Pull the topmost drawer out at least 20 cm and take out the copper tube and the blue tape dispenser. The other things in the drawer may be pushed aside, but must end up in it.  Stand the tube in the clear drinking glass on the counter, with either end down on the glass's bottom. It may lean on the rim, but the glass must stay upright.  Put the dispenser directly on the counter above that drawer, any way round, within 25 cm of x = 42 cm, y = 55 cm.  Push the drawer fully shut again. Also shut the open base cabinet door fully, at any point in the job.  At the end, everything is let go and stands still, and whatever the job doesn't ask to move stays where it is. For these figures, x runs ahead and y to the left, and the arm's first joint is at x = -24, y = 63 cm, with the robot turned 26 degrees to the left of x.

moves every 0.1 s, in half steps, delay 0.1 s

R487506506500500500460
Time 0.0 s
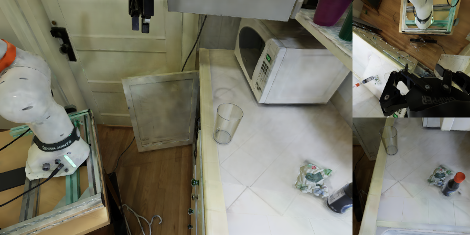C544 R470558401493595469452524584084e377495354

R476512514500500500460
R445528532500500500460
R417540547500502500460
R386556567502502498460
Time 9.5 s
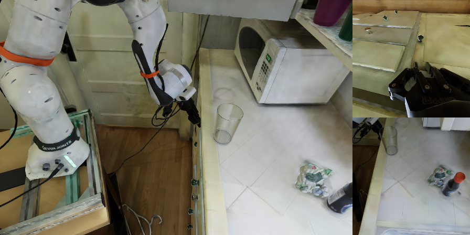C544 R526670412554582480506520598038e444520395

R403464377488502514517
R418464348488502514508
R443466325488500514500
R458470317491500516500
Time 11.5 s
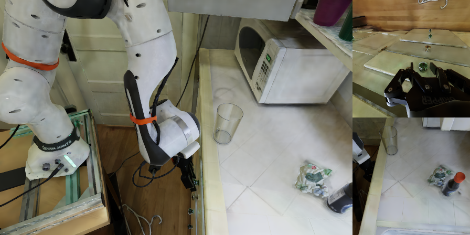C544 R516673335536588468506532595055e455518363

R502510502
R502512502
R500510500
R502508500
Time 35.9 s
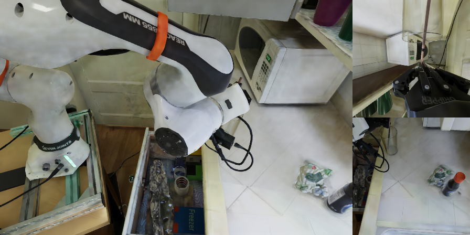C544 R547585373557522579419498558006e411507314

R510498488
R506496497
R503494504
R501494504
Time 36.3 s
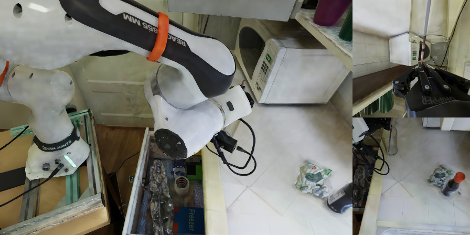C544 R548585371558523578420500560006e411507314

R501494504
R500496502
R498496502
R498498502
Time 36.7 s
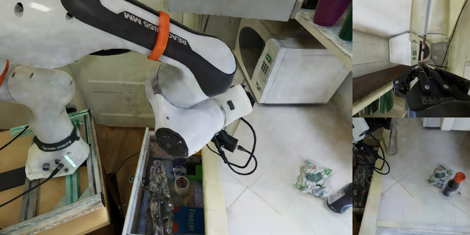C544 R548584371558523578420500559006e412507314

R496498503
R496498503
R496498503
R498498502
R498498500
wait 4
R498498500502500500540
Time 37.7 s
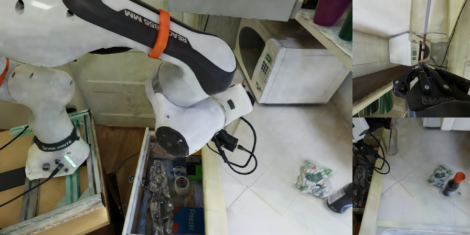C544 R548584371558523578420500559006e412507315

R498498500502500500540
R498498500502500498540
R498498498502500498540
R498498498500500498540
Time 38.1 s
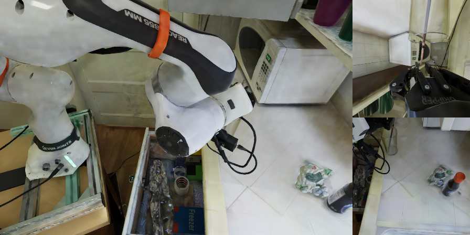C544 R548584371558523578420500559034e412507315

R498498498500500498540
R498500498500500500540
R498500500500500500533
R498502500500500500524
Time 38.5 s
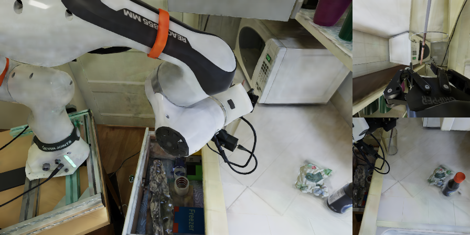C544 R548584371558523578420500559069e411507315

R498502500500500500516
R498502500500500500507
hold
hold
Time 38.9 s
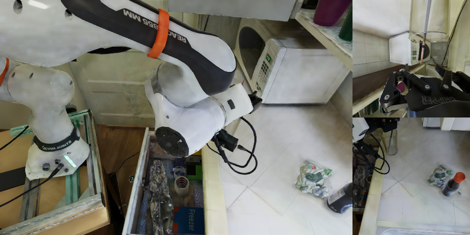C544 R548584371558523578420500559084e411507315

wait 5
R492496489
R484494476
R463486450
R445482429
R425494418489498508500
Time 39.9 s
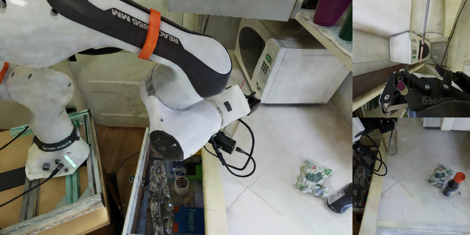C544 R544582366558522578420501560084e405506315

R413508420480498516500
R405540448465496531500
R402568473452496541500
R402596497440496551500
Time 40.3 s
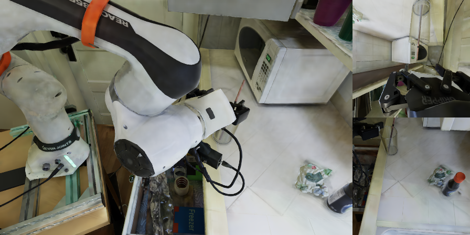C544 R531582355555535576418503558084e393502321

R403616503429498555500
R407634500423500556500
R410640494422502552500
R416654486423504546500
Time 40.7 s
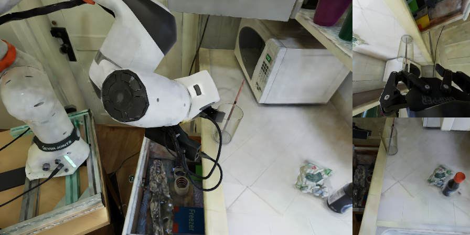C544 R515598357537573557415502552084e388497334

R422664481424504542500
R435674477429502533500
R447680475433500526500
R461674474441498521500
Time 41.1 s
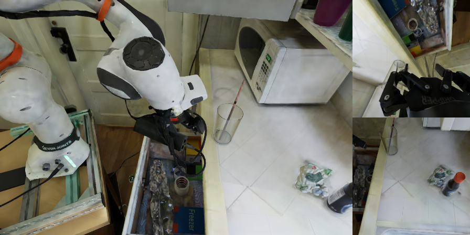C544 R504621355521594526413505549084e395494346

R469666475446498518500
R480642477455500512500
R486620480463500509500
R493588485475502506500
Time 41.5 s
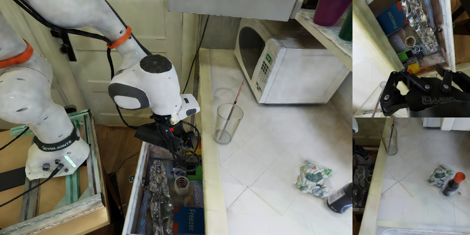C544 R498643353512599502411510544084e411494354

R498564488482502503500
R506536491490504500500
R513516492493504497500
R515506495497504496500
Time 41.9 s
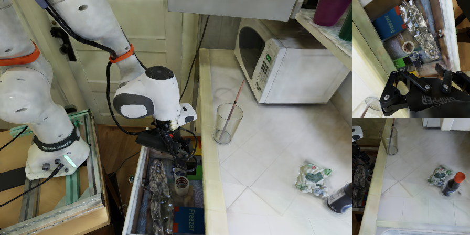C544 R496651352509599495410510542084e420496358

R513502496497506496500
R511502496497506496500
R511502496
R507502495
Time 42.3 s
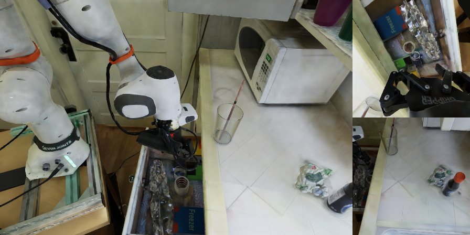C544 R497650352510599495410512543084e421497358

R505504495
R504502497
hold
R501500504
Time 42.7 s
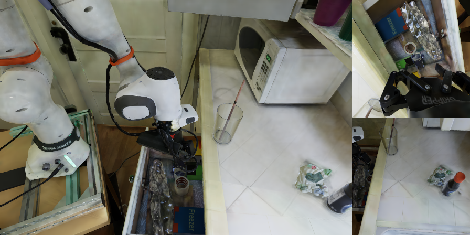C544 R498651350511599494411512544084e422497358

R501500506
R499500506
hold
hold
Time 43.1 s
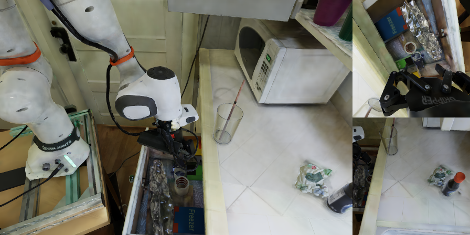C544 R498651351511599494411513544084e422497358

hold
hold
R503512493502494500500
R506524487502490500500
R512552476500480502500
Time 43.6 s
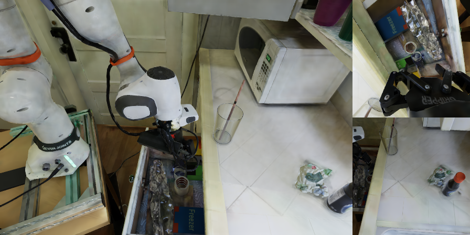C544 R499651351511599494411513543084e425498359

R518576464500470502500
R523590459500470502500
R523598459500472502500
R521594472500480502500
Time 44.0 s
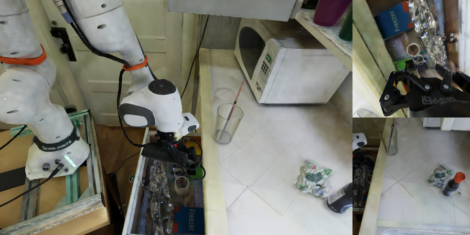C544 R500661346512599496406513531084e435503359

R518588485500488502500
R516580497502494500500
R514576502
R509564506
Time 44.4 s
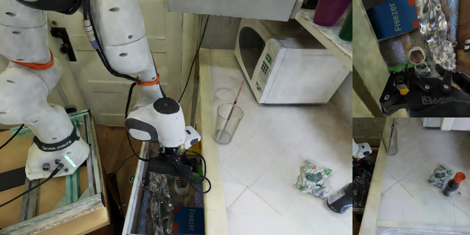C544 R502673344512599495404512527084e447511356

R503556508
R501538518
R499524527
R499510531
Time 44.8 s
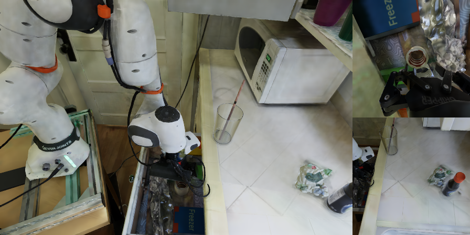C544 R502680346512599496404512526084e453516355

R500502533
R499500527
R498500521
R496500513502506502500
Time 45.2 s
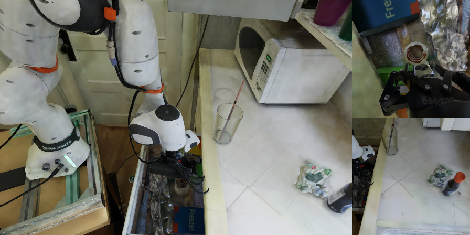C544 R503680348512599496404512526084e454517357

R495498507502514502500
R494498503502524502500
R492496503502532502500
R492496503500530502500
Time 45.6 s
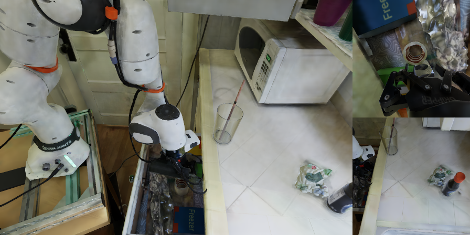C544 R502680348512599495407513534084e454517358

R492496503500524502500
R492498503500516502500
R492498503502510502500
R492498501502508502500
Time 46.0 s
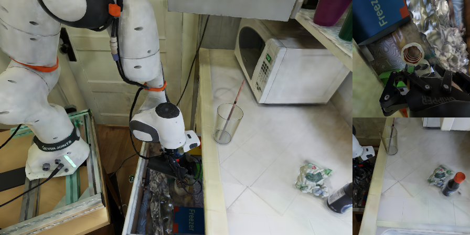C544 R502680348512599494410513541084e454517360

R492498501502506502500
R492498501502506502500
R494498503
R495498507
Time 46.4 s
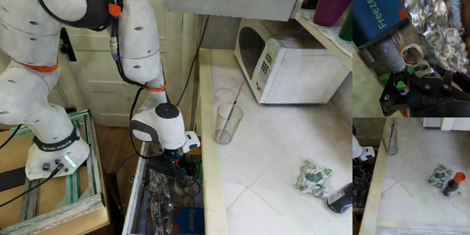C544 R502680348512599493411513544084e454517360

R495498507
R497498505
R496498503
hold
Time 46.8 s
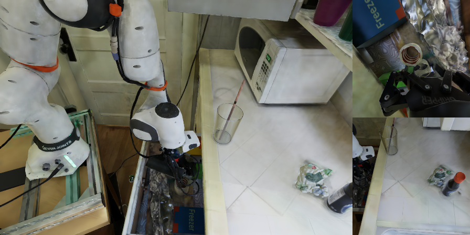C544 R502680349511599494411513545084e454517360

R498498498
R500496498
R500496498
R500496498
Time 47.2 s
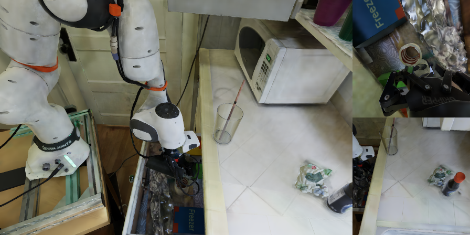C544 R501680348511599494411512544084e454517360

hold
hold
hold
hold
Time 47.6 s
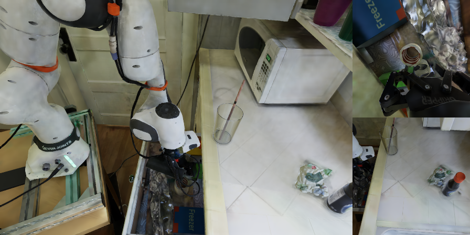C544 R502680348511599495411512544084e453517360

hold
R498500498500500500460
R497500496500500500460
R497500496500500500460
R500500498500500500460
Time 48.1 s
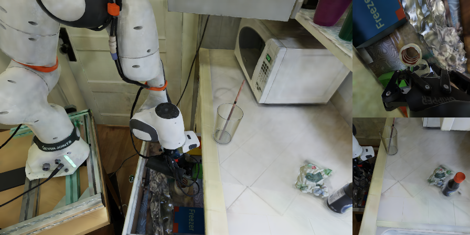C544 R501680348511599495411512544062e453517359

R500500498500500500460
R500500500500498500460
R500500500500498500460
R500500500500500500460
